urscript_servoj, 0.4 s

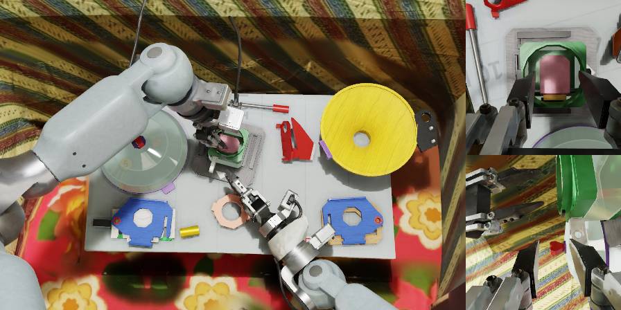R joints -58 56 -33 81 118 6 -37, 408 25 95, 71 70 -1, -1 0 -100, 30. L joints 8 -60 39 -77 3 27 72, 487 34 114, -7 -36 -93, -98 20 0, 40. Camera 117 -5 1316, 27 2 -96, 7 -100 0
servoj([-1.0120, 0.9811, -0.5682, 1.4058, 2.0657, 0.1041, -0.6443]) # right
rq_move(180) # right
servoj([0.1319, -1.0455, 0.6770, -1.3481, 0.0578, 0.4693, 1.2636]) # left
rq_move(153) # left

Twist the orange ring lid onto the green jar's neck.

rq_move(179) # right
servoj([0.2806, -1.1196, 0.4268, -1.3464, 0.2986, 0.4470, 1.4124]) # left
rq_move(154) # left
